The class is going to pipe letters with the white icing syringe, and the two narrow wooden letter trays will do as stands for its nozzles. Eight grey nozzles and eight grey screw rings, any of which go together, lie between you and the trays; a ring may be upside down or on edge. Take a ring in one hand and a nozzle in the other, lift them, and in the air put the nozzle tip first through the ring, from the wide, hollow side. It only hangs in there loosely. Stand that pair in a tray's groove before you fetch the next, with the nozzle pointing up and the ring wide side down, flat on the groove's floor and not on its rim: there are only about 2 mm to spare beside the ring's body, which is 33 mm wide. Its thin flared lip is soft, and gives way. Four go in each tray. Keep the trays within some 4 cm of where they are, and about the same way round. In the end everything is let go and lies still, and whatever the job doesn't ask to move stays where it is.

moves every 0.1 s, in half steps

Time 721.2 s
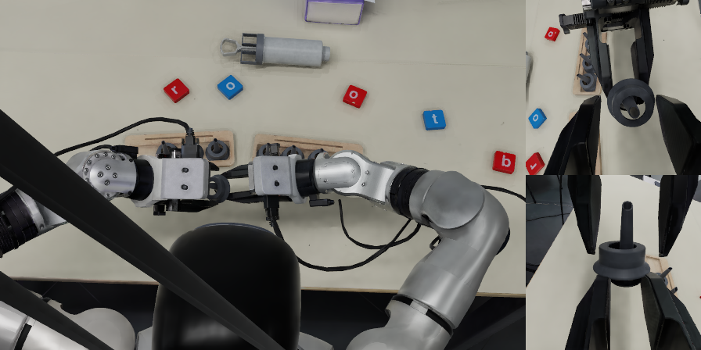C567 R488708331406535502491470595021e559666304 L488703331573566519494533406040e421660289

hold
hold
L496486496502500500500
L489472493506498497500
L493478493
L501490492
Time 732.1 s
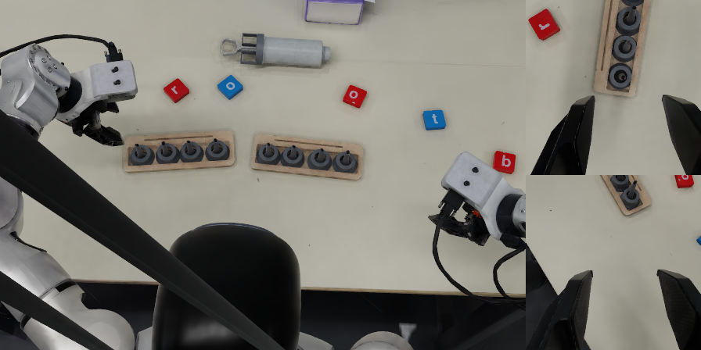C567 R562704324453577542556490582049e578659257 L452711358541591507519499402050e432663305

hold
hold
hold
hold
hold
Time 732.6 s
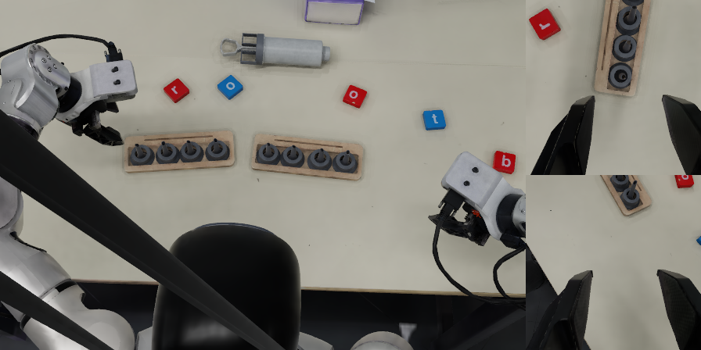C567 R562704324453577542556490582049e578659257 L452711358541591507519499402050e432663305

hold
hold
hold
hold
hold
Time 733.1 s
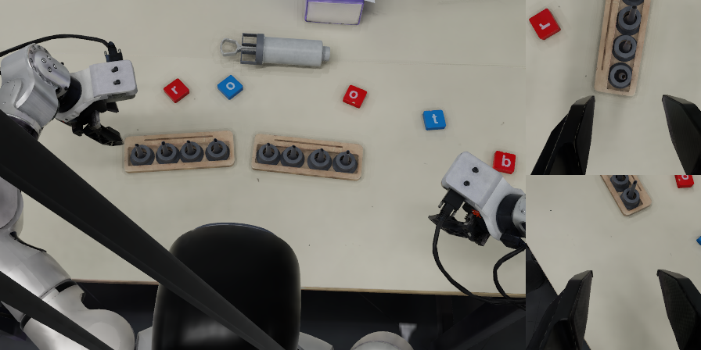C567 R562704324453577542556490582049e578659257 L452711358541591507519499402050e432663305

hold
hold
hold
hold
hold
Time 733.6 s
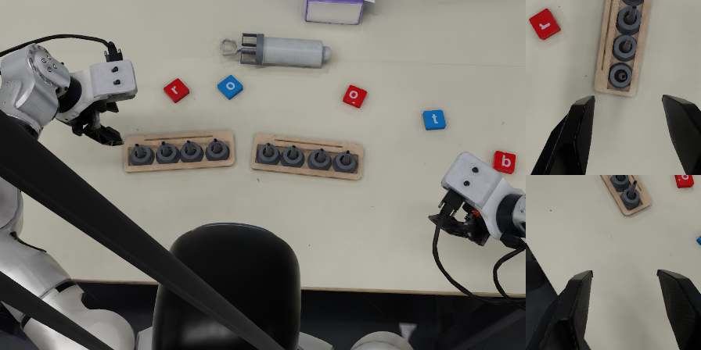C567 R562704324453577542556490582049e578659257 L452711358541591507519499402050e432663305

done
